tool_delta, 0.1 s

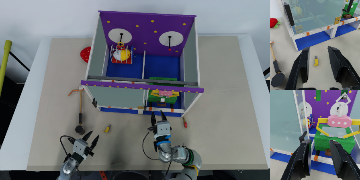R 83 813 233, -14 13 98, 99 0 14, 33. L -194 874 152, 47 27 84, 87 2 -49, 31. Camera 1044, -1 92 39, 100 1 0

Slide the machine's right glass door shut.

R474474506518499498501 L500500500500500500501
